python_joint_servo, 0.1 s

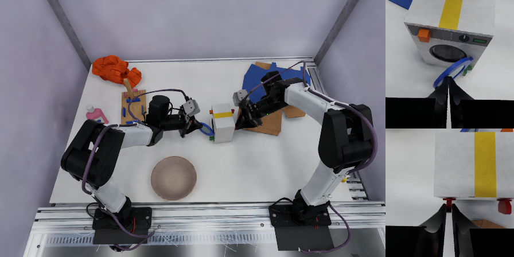R joints 12 103 73 -54 -54 -80, 308 -115 106, -10 81 -58, 99 11 -2, 6. L joints -25 98 42 26 45 21, 319 28 94, 26 -91 -32, -96 -28 1, 0. Camera -137 47 855, 50 1 -86, -1 -100 -2
right.servo_j([0.216, 1.792, 1.278, -0.941, -0.938, -1.392])
right.gripper.move(0.006)
left.servo_j([-0.443, 1.709, 0.742, 0.462, 0.785, 0.362])
left.gripper.move(0.000)

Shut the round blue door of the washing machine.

right.gripper.move(0.000)
left.servo_j([-0.427, 1.825, 0.909, 0.272, 0.921, 0.494])
